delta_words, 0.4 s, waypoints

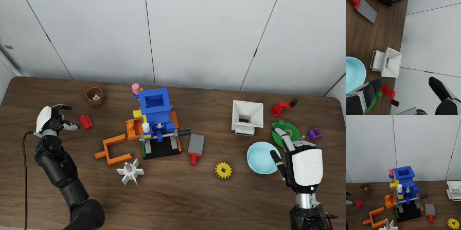R 283 755 279, -32 55 77, -11 -83 55, 70, tips -13 111 183, -9 201 178, -16 123 108, -30 128 112, -51 130 118. L -368 940 450, 63 69 35, -45 -4 89, 71, tips 53 116 170, 49 206 163, 39 129 100, 54 131 101, 76 130 103. Camera 1005, 0 90 44, 100 0 0

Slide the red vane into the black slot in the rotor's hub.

R right 0 open 6i500499500m500500500 L right 1 down 23 near 7 tipnear 3 ccw 3 tipright 2 open 7t500500500i500500500
